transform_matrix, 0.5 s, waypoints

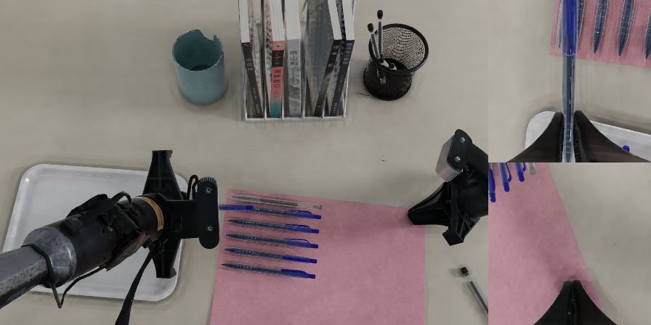R 288 -240 14, -5 69 -72, 80 -40 -45, 0. L 281 99 60, 42 -26 -87, -90 -2 -43, 8. Camera 3 -4 853, 40 2 -92, 1 -100 -2
right matrix: 0.599 0.799 -0.050 0.288 0.597 -0.403 0.694 -0.240 0.535 -0.445 -0.718 0.014; gripper: 0.000
left matrix: -0.094 -0.900 0.425 0.281 -0.964 -0.023 -0.263 0.099 0.247 -0.435 -0.866 0.060; gripper: 0.008

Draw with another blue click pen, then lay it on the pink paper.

right matrix: 0.597 0.800 -0.052 0.287 0.610 -0.411 0.677 -0.243 0.520 -0.436 -0.734 0.010
left matrix: -0.095 -0.891 0.445 0.284 -0.952 -0.048 -0.301 0.084 0.290 -0.452 -0.843 0.068; gripper: 0.000
